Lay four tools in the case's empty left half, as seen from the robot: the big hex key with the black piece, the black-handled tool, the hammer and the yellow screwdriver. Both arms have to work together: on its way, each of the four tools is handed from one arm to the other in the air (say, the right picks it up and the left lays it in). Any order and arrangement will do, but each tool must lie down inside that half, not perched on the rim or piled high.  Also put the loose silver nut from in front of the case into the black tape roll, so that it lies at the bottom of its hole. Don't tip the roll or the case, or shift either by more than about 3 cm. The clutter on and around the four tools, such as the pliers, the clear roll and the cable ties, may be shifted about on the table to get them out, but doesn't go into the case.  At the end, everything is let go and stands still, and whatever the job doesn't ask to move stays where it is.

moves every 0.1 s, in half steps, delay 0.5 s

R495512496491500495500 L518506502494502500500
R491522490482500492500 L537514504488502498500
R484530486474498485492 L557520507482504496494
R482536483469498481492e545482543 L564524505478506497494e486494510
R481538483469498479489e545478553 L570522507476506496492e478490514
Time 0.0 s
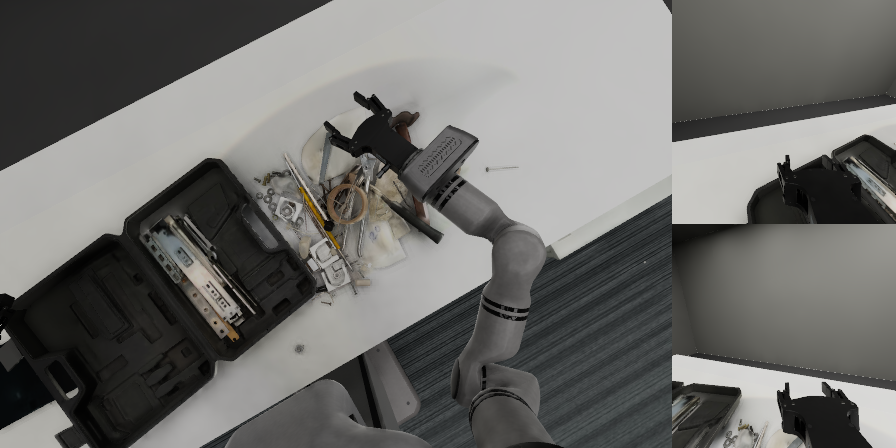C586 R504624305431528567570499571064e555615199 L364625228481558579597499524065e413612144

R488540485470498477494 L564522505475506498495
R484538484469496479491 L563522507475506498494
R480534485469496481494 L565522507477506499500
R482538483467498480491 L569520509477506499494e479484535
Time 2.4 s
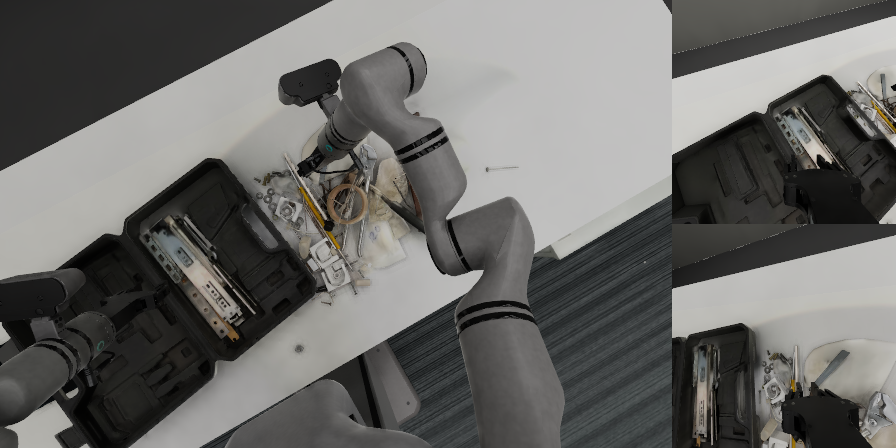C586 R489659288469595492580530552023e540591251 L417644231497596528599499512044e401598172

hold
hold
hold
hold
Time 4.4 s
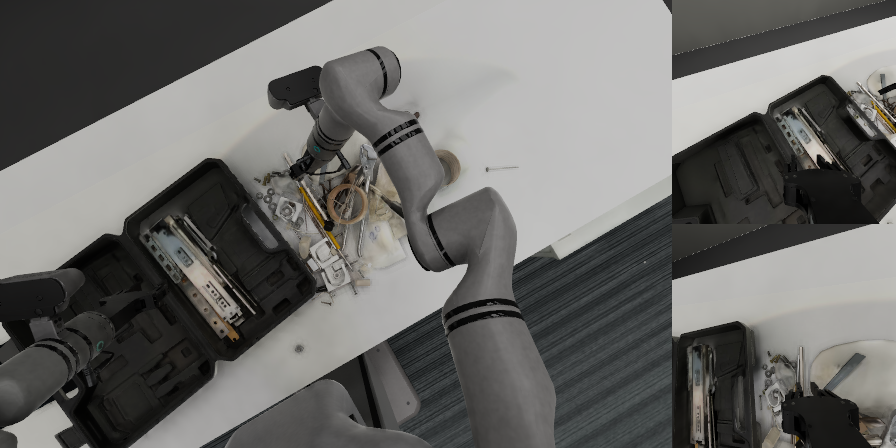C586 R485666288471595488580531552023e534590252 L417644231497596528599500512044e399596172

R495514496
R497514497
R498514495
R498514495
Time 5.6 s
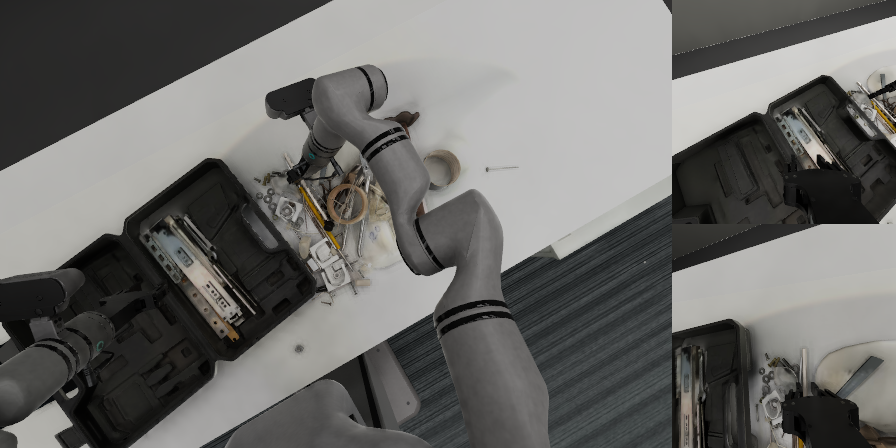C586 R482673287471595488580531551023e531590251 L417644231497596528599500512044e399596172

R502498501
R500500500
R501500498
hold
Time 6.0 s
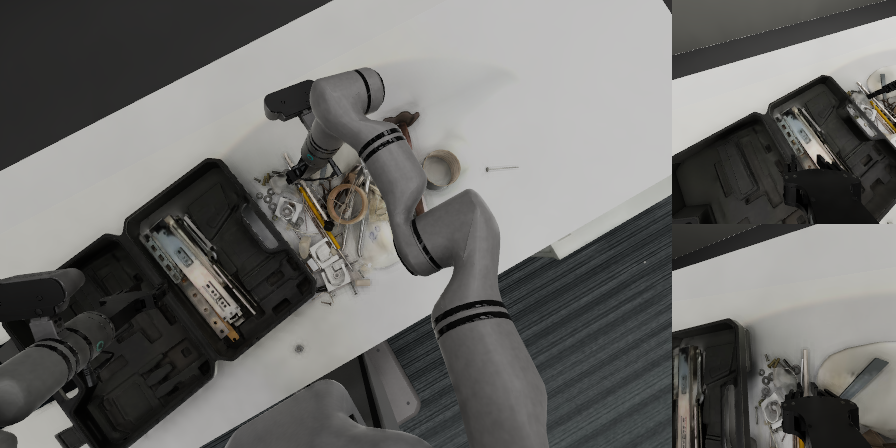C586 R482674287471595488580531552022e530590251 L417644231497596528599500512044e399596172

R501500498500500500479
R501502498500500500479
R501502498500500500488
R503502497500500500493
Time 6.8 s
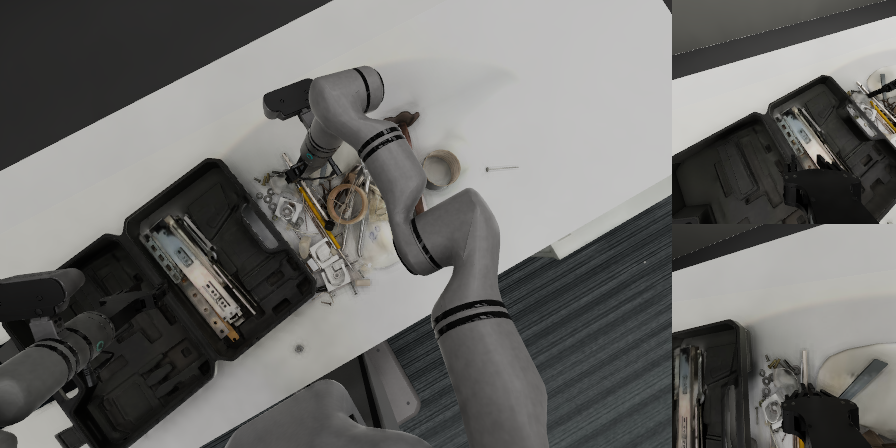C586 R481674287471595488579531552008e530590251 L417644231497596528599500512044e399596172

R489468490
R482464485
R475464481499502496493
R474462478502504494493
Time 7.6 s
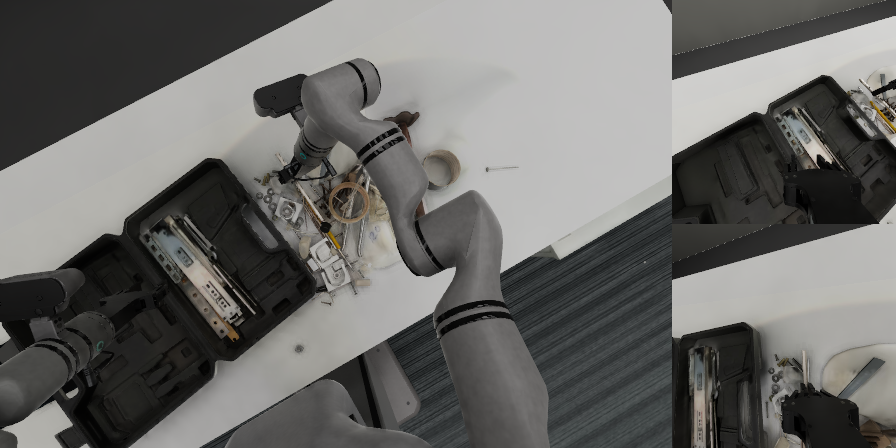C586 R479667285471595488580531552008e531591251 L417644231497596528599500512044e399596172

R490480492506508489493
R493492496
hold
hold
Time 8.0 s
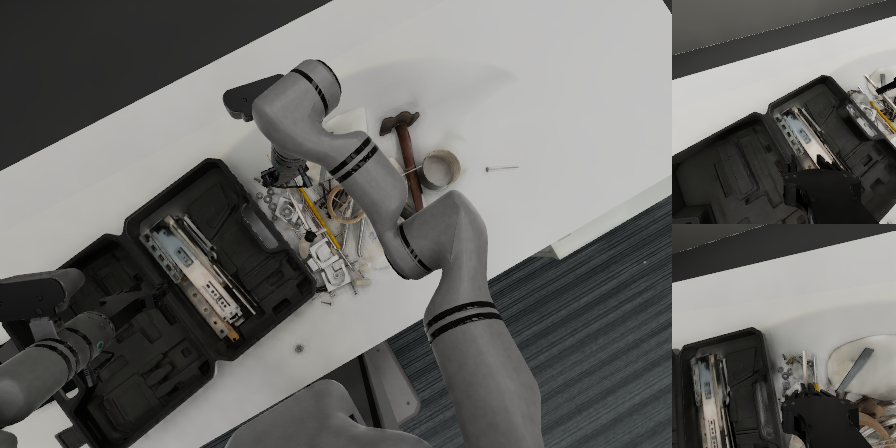C586 R474658282480598496587519545008e526590250 L417644231497596528599500512044e399596172

hold
R493500489501510498493
R486500480499518497493
R475500468499524496493
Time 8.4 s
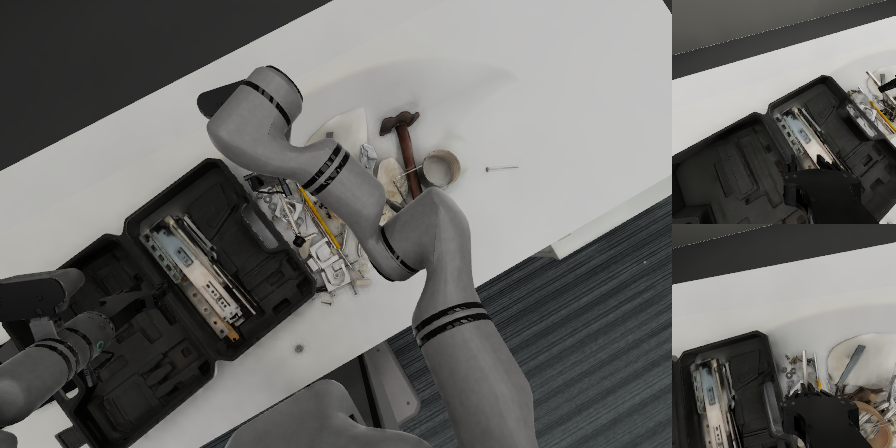C586 R471654281486599500590513542008e522589250 L417644231497596528599500512044e399596172

R467498466500530494493 Le484484503
R462496462502530494493 L519500506502506501500e488484504
R465498461502530494493 L534498512506514502500
R465498461500528494493 L556498517509520499495
R465498461500528494493e465486490 L565500520511522498495
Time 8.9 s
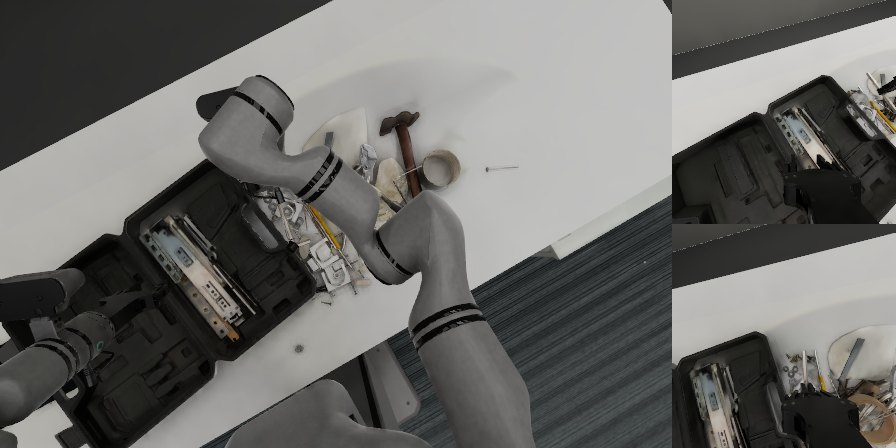C586 R470654278488599501594511532008e520590249 L417644231497596528599500512044e398595172

R466496463500530494493e468482493 L569500521513524498500
R466496463499530496493 L569500520513524500500
R469496468501526496493 L569500520511524499500
R476498473501520496493 L567500521511524498500
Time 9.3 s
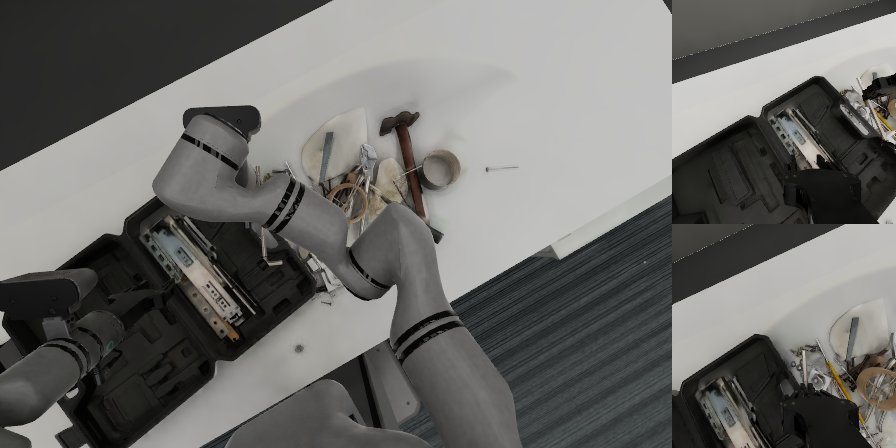C586 R463653270494600504600506506008e511590244 L423644233499595531600500504042e398595173

R486498485501510498493 L542500514507514498500
R491498490499506497493e496484507 L532506511506510500494
R492500491499508497493e496482511 L533510515506512500494
R489496494500508500493 L535512514505512498500
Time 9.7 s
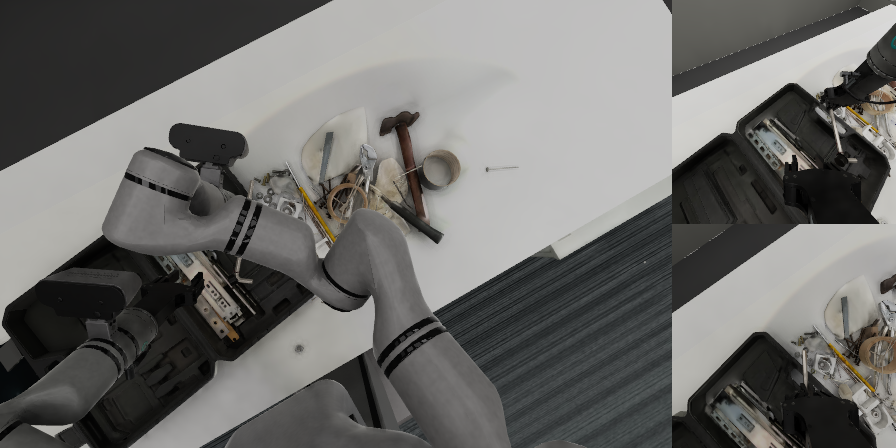C586 R457653264498600505599503485008e505587242 L435644237505592538599499489040e401596174

R494498498 L520508509503506499500
R496498499 L510512508502502501493e495494502
L503516510500500500493e493494502
L499516510
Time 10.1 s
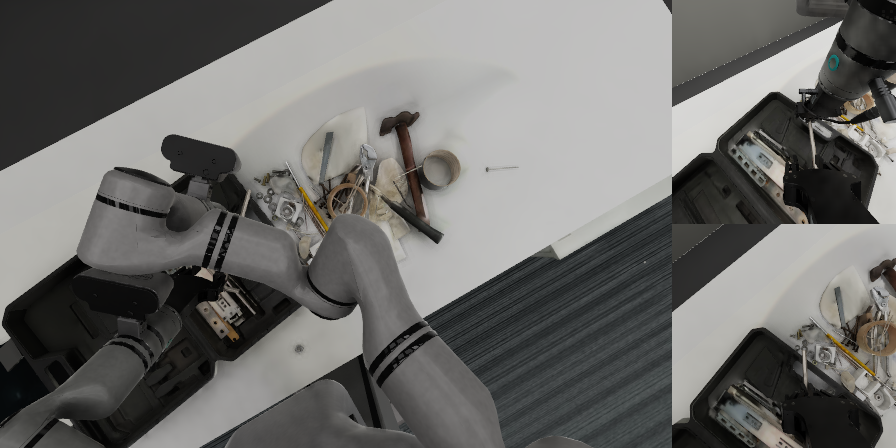C586 R455653260501600505597500477008e502585241 L445645240510590543598500478036e403598175

Re506490513 L502514507
Re507488515 L503510503
R501498504 L502510505
R501498504 L500512506
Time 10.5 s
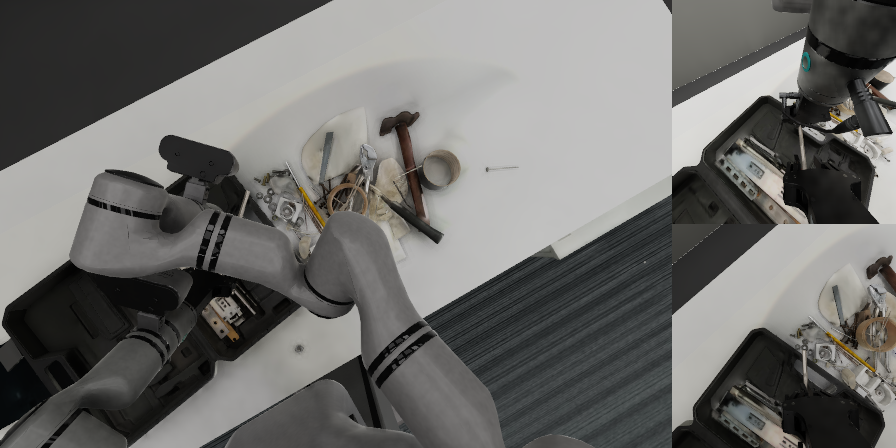C586 R454653260501600505597500474008e501584242 L449647242512589544597499474031e404598175

L501514504e493494502
L501510503e490492503
L499502504501500503472
L499500502501500503472
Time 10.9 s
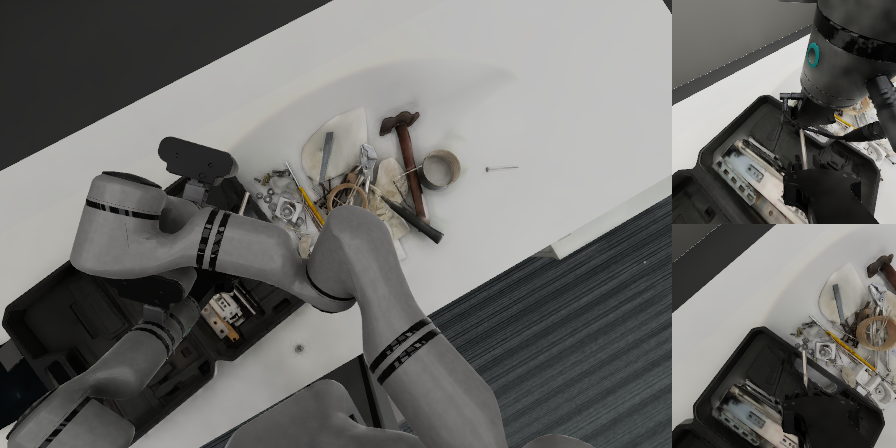C586 R454653260501600505597500474008e502583243 L449649243512589544597499474028e404598175

L500500500500500500483
L500500500500500500492
L500500500500500500492
L500500500500500500492
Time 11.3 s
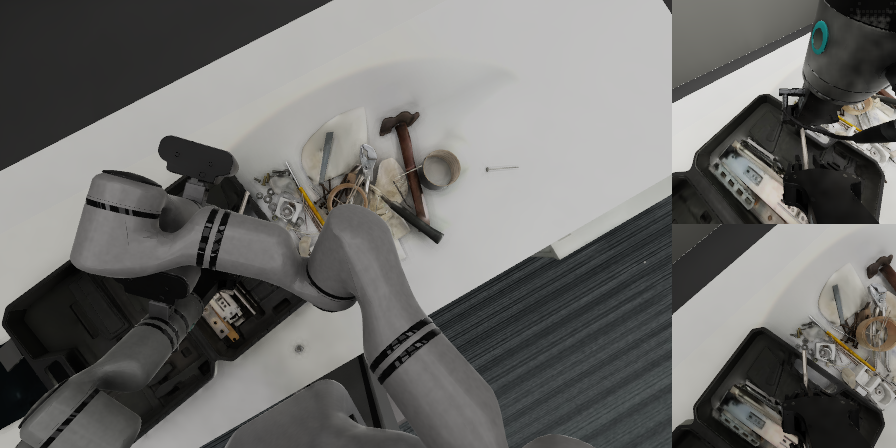C586 R454653260501600505597500474008e502582243 L449652244512589544597499474023e403597175

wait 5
R500500500500500500522
R500500500500500500522
R500500500500500500518
hold
R504488514
R509476530
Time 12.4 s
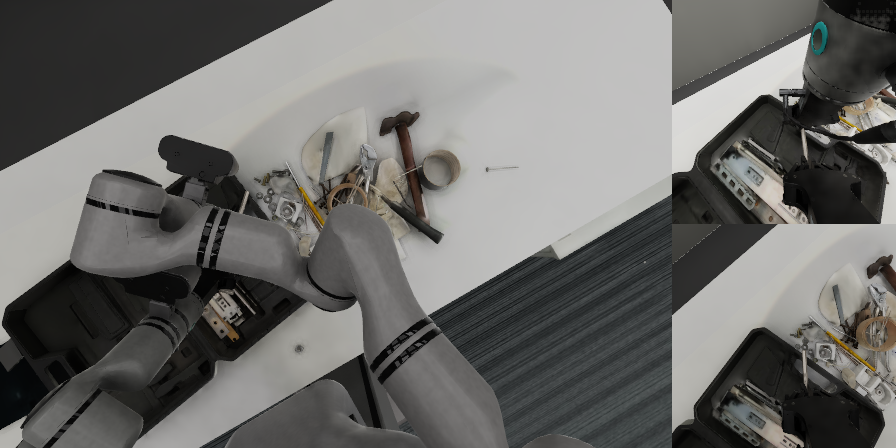C586 R454653260501600505597500474009e502582243 L449651244512589544597500474008e403597175

R517468544500498500500
R522468548500496500500
R533490539499482502500 L484500490500492500492
R539512528497468503500 L466502482500482500492e485500482
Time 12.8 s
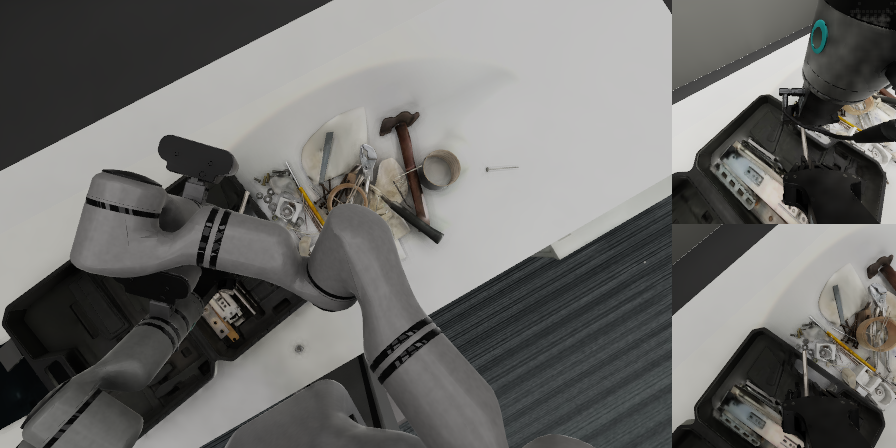C586 R454652260501600505597500474028e502582244 L449652244512589544597500474008e403597175

R549528519496466501500e555518523 L446504473500472500492e483506471
R546530520497466503500 L436504470499468502492
R546530520497464503496 L433504467499466502492
R550530519497464503500 L433502467499466502492
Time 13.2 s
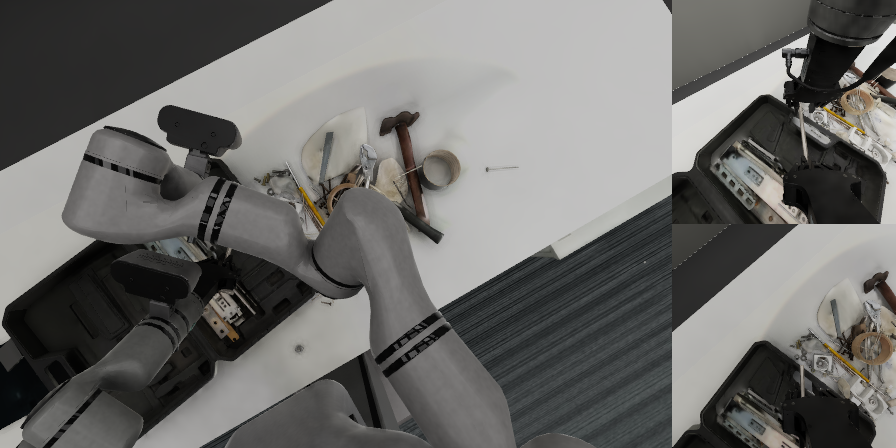C586 R457647269500600505598501479028e505579248 L449651244512589544597500475008e403598175

R547530518497464503495 L434504465500466500492
R549532519495466502500 L433504467500466500492
R547530518495466502500 L433504467499464502492
R549530519497466503500 L433502467499464502492
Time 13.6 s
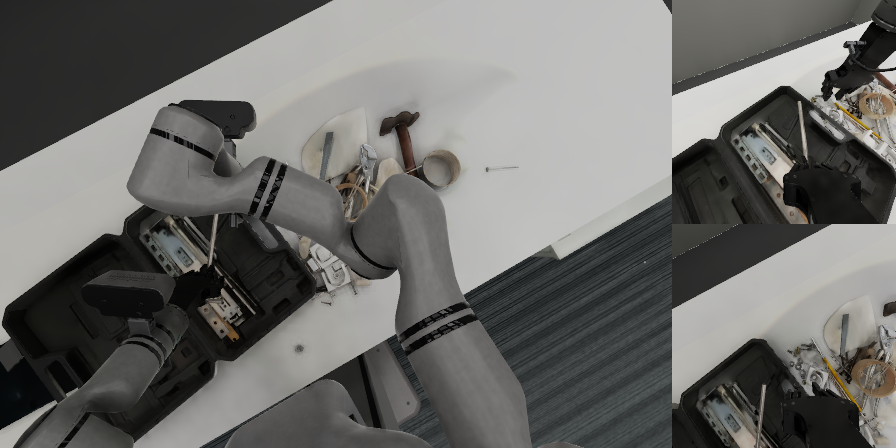C586 R465652273497600503600503505028e515581252 L439652238503589545600499494008e401599169

R543528517497470503500 L435502467500466500492
R540524514497474501500 L433502467500466500492
R530518510497480501500 L434502465500466500492
R523514508497486501500 L436502465499464502492
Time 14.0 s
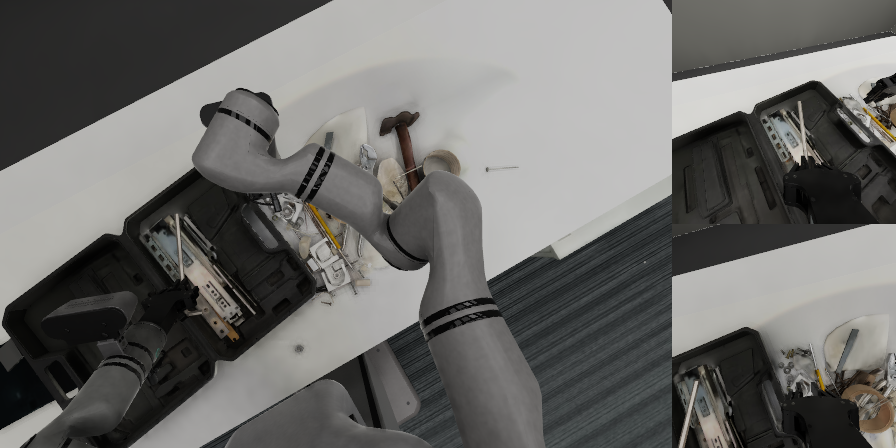C586 R474657277494600499594506532023e524584253 L426652231492589545598500519008e399601162

R511508504500494500500 L440512465499466502492
R504504499 L450520468500470500492
L465534473500482500492
L481540483501494503492e486492461
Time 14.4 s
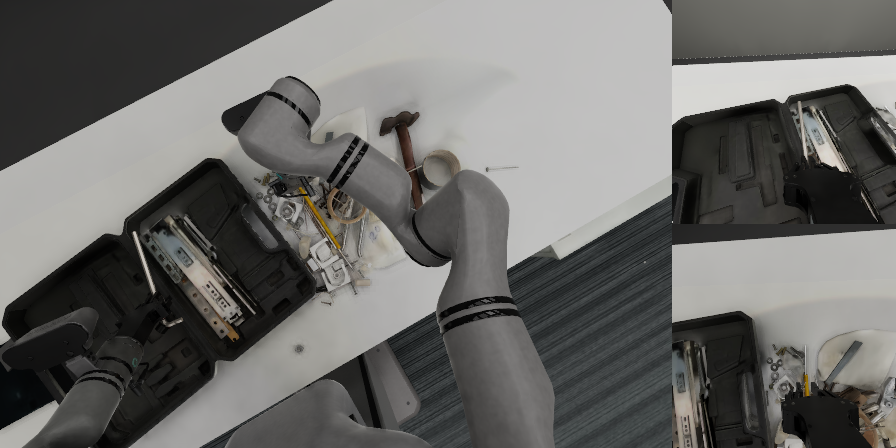C586 R482662280493600496585508552023e531586254 L413653225482589541591499542008e399603155

L490538486e481486468
L488522492
L489518494
L495520496
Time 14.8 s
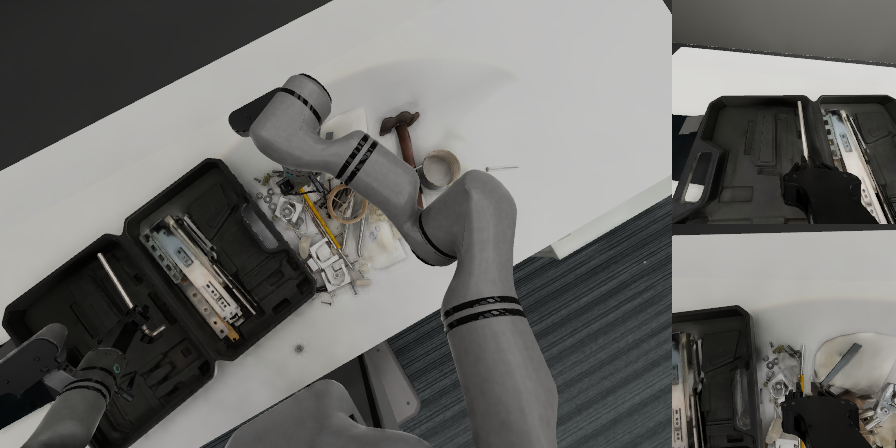C586 R484663281492600496583509556023e533586254 L403656218473589536580500561008e399604150

L495520496e485488495
L497516497e479484499
L494508500
L496508501
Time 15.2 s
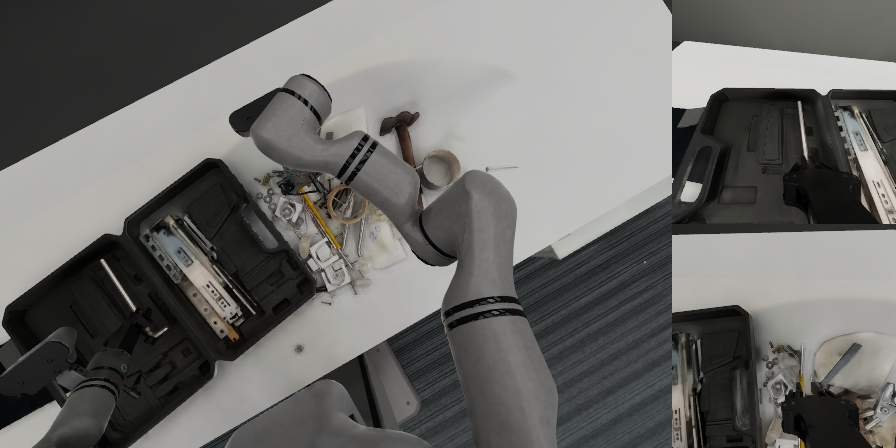C586 R484664281493600496583508556023e533586254 L401662216472589536579500562008e397603144

L497512501
L498514499e487488502
L500510500e484484505
L498502499
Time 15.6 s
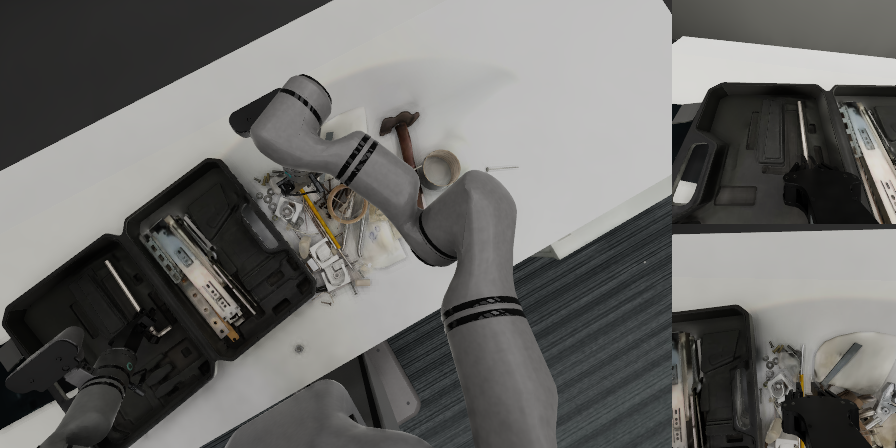C586 R484664281493600496583508556023e533586254 L401666215472589536579500562008e395601143

hold
hold
hold
hold
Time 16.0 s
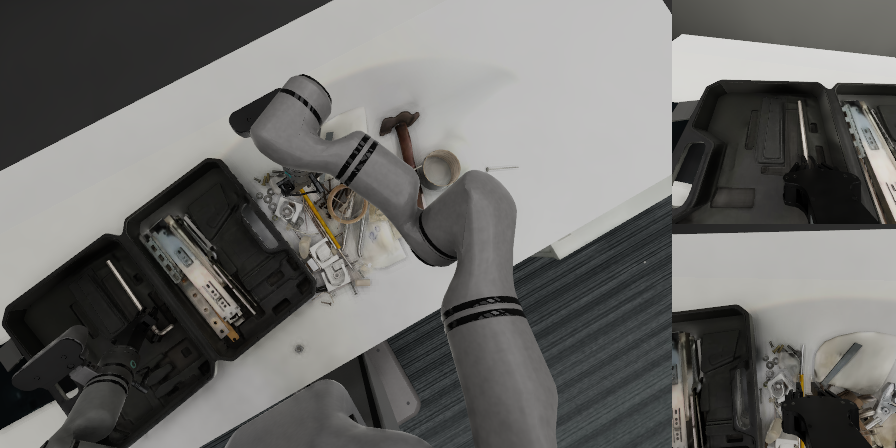C586 R484664281493600496583508556023e533586254 L401668215472589536578500562008e394600143

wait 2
R500520500 L500500500500500500514
R498540499 L500500500500500500511
R499546497 L500500500500500500509
R497542497 Le485486507
R497532497 L500482500e478478514
R497524497 L497462503
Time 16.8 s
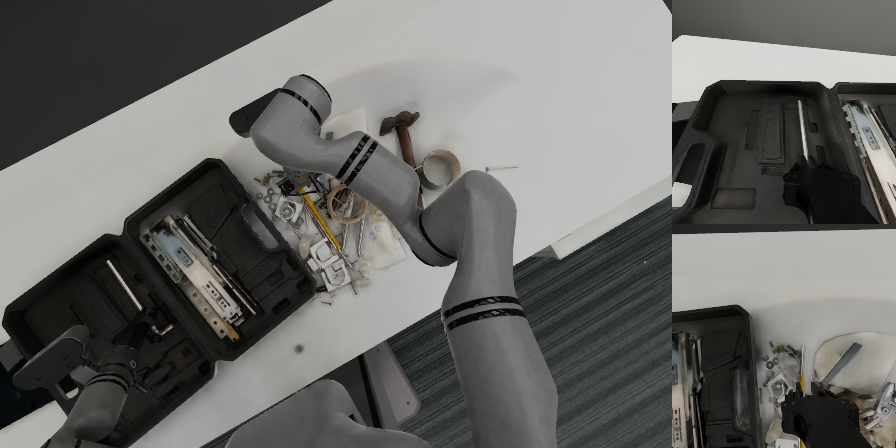C586 R484664281492600496583508556023e533586254 L400668215471589536579500562009e393599144

R498514499499498502488 L493446508497500497500
R500508500500498500488 L490440511490500492500
R502506501498500499481 L501446522490506492500
R502504501498500499487 L514456526490512492500
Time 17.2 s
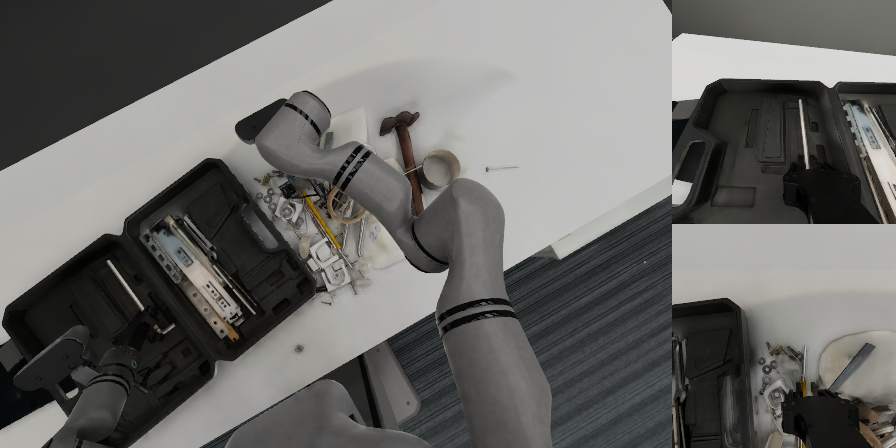C586 R484672280493600496583508555023e531589252 L401668215472589536578500562018e392598145

R501502498500500500492 L524468527491522495507
R501502498500500500492 L526474528492532497507
R502484501500500500492 L535478529492534497510
R506466502 L537476534494532498507
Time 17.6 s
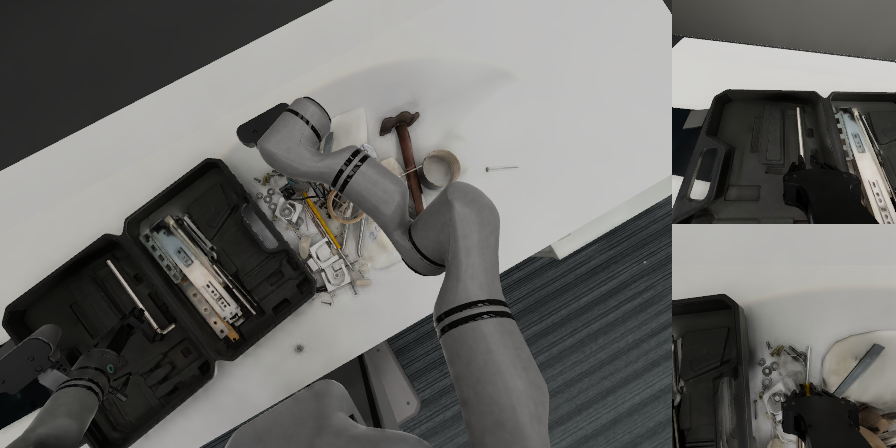C586 R483675280492600496582509556011e531590251 L400657217475591532579500561018e387592151

R501452503 L541476535495534496509
R497448501501502498492 L541476535495534496506
R489448496504506495492 L531482527497524497507e507492530
R481450494506506496492 L521488518499516497505e508498520
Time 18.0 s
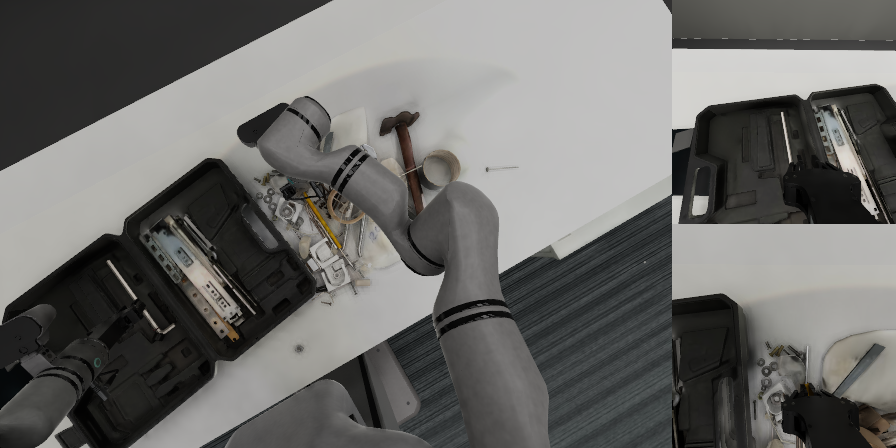C586 R483675280492600495582509556009e531589252 L405651222484594529589501546024e385586160

R482460492504504495492 L514496507498510499500
R487468495504504495492 L512496508498508499500
R490478499 L508498507
R492484497 L507498504500504500500
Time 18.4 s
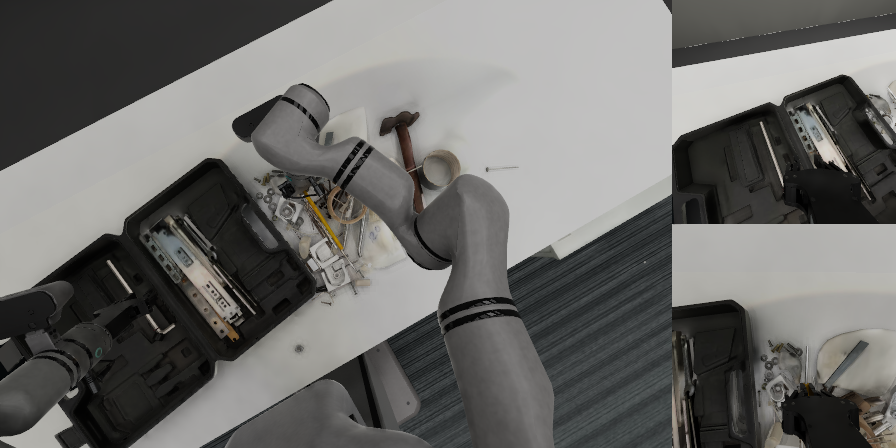C586 R484666279494600496584508554009e531587253 L413647228492596528597501524034e385582167

R492484497501502498492 L505496504500504500500
R490482499 L505496504500504500500
R491484497503502499492 L505498504498504499500
R493486496 L503498503
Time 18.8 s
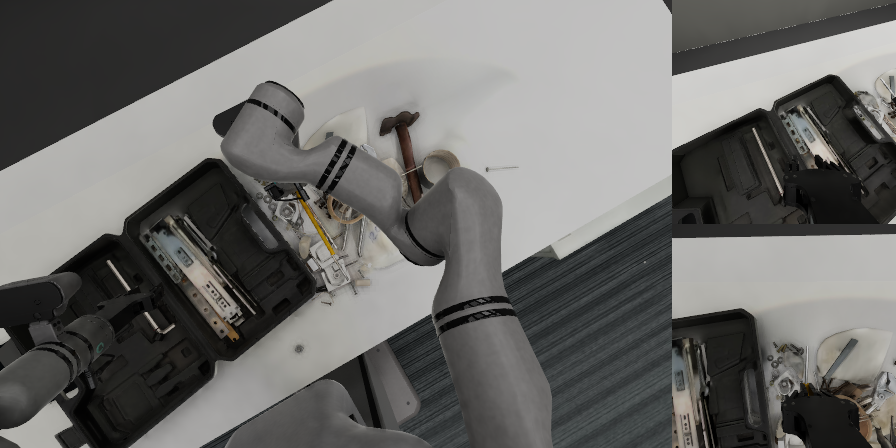C586 R481659278497600498586503551009e528584254 L415645230495596528599500517038e386581170

R492486497501502498492 L505498504501504498500
R492486497 L505498504
R492490497
R496494499
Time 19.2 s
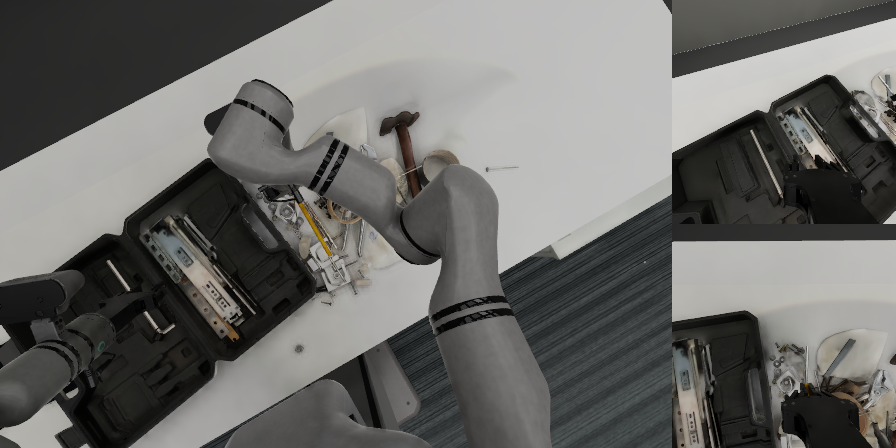C586 R480657277499600499587502550009e527583255 L416645231496596528599500514038e386581171

R498496499
R498498499
R496498499
R496498501
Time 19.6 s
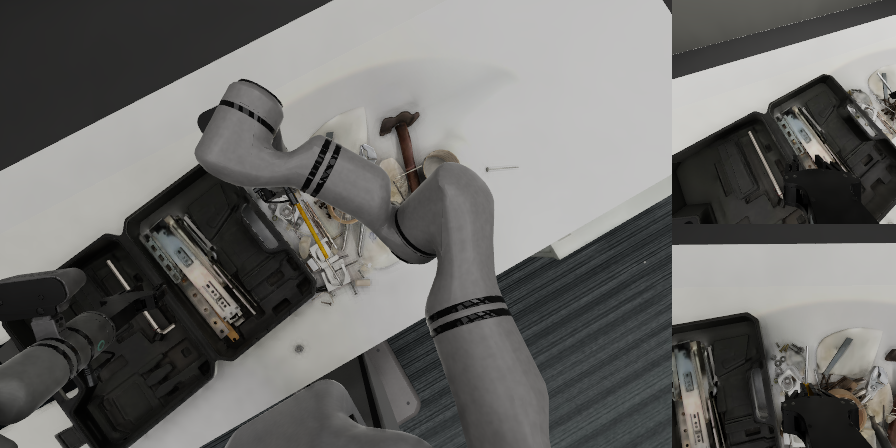C586 R479654277500600500587500549009e525582255 L417644231497596528599500512038e386580171

R497498501
hold
R498498499
R498498499
R497498501
hold
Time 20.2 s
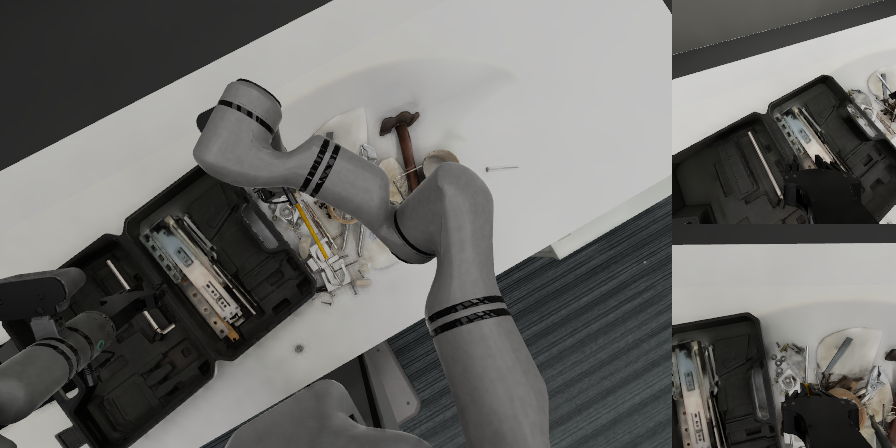C586 R479654277500600500587500549009e525582255 L417644231497596528599500512038e386580171

hold
hold
hold
R486496491502510501492
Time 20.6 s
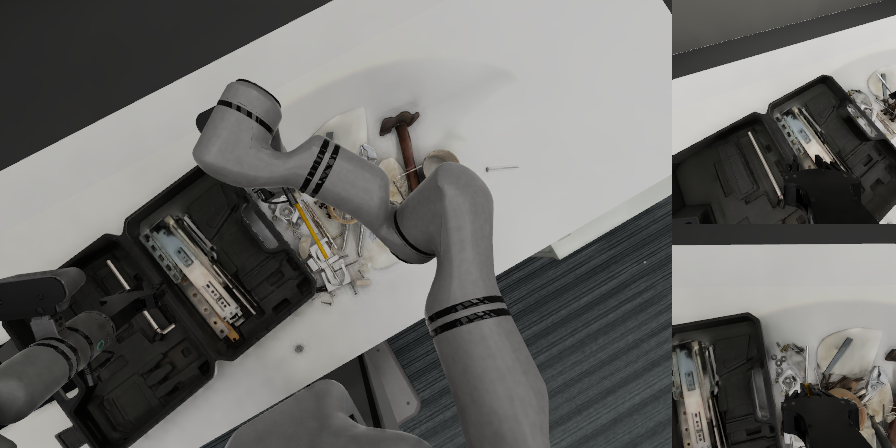C586 R479654277500600500587500549009e525582255 L417644231497596528599500512038e386580171

R476496483502520501492
R462498474500526500492
R459498471500532500492
R456498468500534500492 L518502504502508501500
